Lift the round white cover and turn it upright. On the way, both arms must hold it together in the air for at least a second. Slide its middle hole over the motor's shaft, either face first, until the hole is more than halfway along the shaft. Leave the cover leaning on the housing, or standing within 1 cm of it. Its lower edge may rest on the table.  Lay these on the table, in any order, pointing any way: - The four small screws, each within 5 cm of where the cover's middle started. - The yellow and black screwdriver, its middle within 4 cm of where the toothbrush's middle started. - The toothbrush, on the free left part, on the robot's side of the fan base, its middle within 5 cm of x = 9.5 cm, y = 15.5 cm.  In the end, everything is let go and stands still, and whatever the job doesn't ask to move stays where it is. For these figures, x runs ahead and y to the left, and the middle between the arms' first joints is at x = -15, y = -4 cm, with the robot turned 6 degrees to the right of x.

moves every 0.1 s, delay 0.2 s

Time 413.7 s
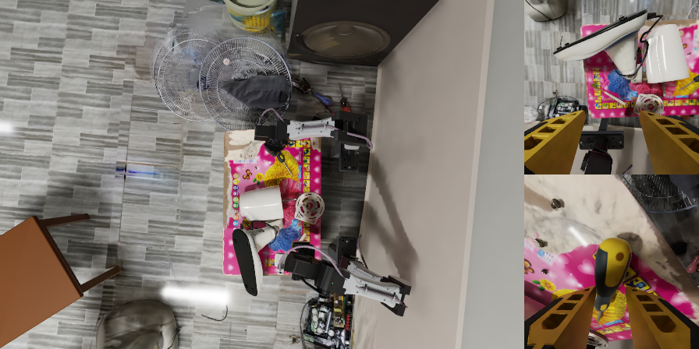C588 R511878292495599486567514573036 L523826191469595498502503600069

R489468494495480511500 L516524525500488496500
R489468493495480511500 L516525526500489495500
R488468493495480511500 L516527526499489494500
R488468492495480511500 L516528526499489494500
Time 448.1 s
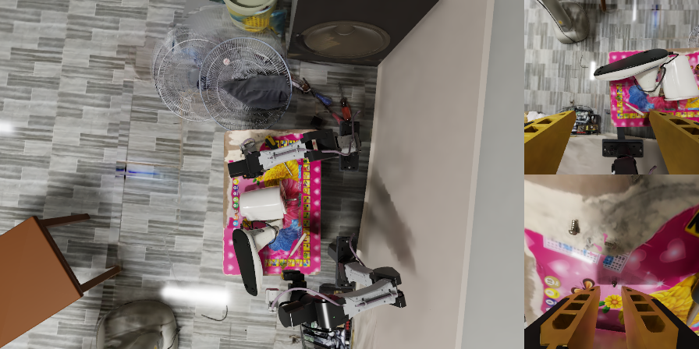C588 R489881270500600499593500537025 L512810165457590496501505600094

R509512504500501497500
R508509504500501497500
R508508503
R508507503
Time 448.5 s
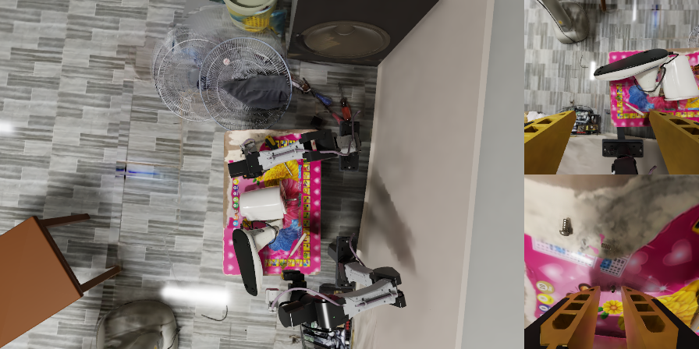C588 R489883270501600499593499537025 L512810165457590496501505600094

R506505503
R505504503
R505504503
R505504503
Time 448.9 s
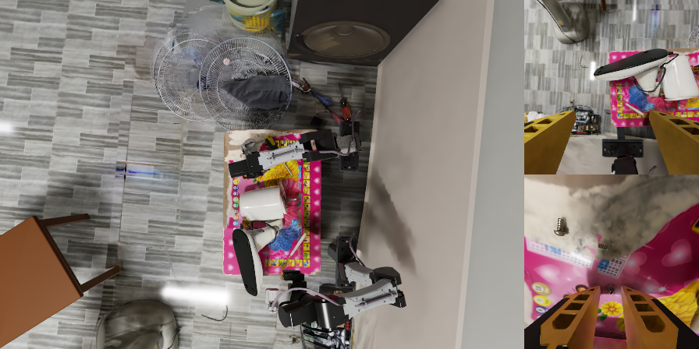C588 R490884270501600499593499537025 L512810165457590496501505600094

R505504503500501498481
R505504503500501498481
R504504502500501499492
R504504502
R504504502
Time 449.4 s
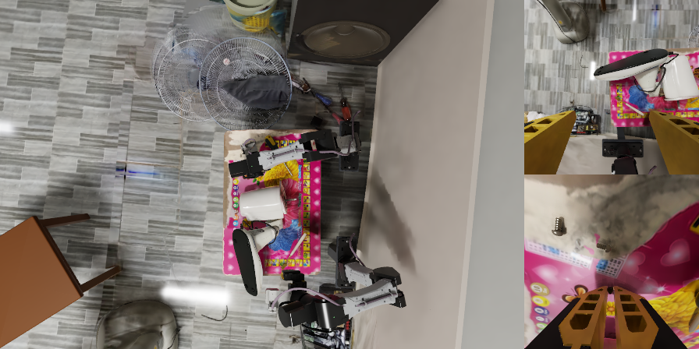C588 R490884270502600499593498537006 L512810165457590496501505600094

R504504502
R504504502
R504504502
R504504502
R504504502
R504504502
R504504502
R504504502
R504504502
R504504502
R504504502
R504504502
R504504502
R504504502
R504497502
R504490502
R504490502
R501490502
R499490501
R499490501
